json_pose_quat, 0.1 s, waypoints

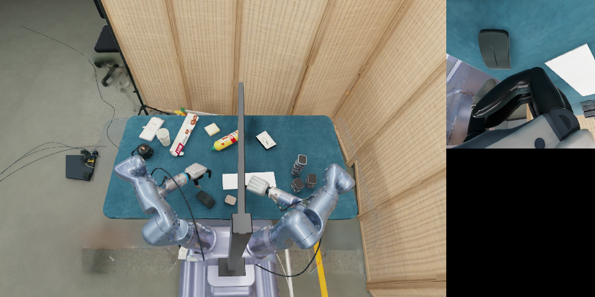R 296 -128 103, 0 0 -100, 36 93 0, 69, tips -26 87 120, -39 145 132, -35 80 77, -48 80 63, -63 77 56. L 331 145 104, -36 -47 -81, 80 -60 -1, 68, tips 16 87 121, 33 144 134, 34 76 83, 44 79 65, 61 78 58. Camera -173 17 1266, 52 3 -85, 4 -100 -1
{"right": {"position": [0.296, -0.128, 0.103], "rotation": [0.001, -0.181, -0.983, -0.001], "gripper": 0.069, "thumb": [-0.026, 0.087, 0.120], "index": [-0.039, 0.145, 0.132], "middle": [-0.035, 0.080, 0.077], "ring": [-0.048, 0.080, 0.063], "little": [-0.063, 0.077, 0.056]}, "left": {"position": [0.331, 0.145, 0.104], "rotation": [0.136, 0.850, 0.426, -0.279], "gripper": 0.068, "thumb": [0.016, 0.087, 0.121], "index": [0.033, 0.144, 0.134], "middle": [0.034, 0.076, 0.083], "ring": [0.044, 0.079, 0.065], "little": [0.061, 0.078, 0.058]}}

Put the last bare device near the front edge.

{"done": true}
